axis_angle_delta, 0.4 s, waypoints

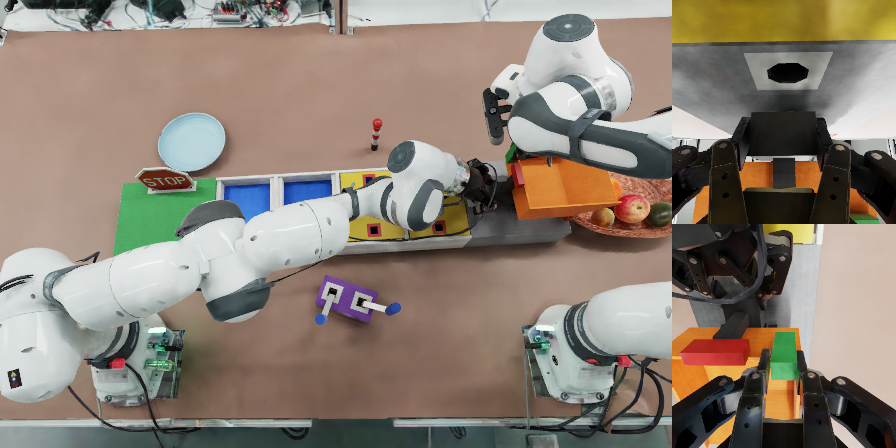R 393 -396 221, -2 -19 -98, 100 4 -3, 23. L 331 -373 116, 4 -76 -65, 100 4 1, 51. Camera -80 9 1036, 34 2 -94, -1 -100 -2

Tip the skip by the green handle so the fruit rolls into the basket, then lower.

right position: 0.3 0.0 -0.4; rotation: -0.61 -0.74 0.29 2.2; gripper: 0.0
left position: -0.1 0.0 0.4; rotation: -0.23 0.97 0.05 0.9; gripper: 1.0
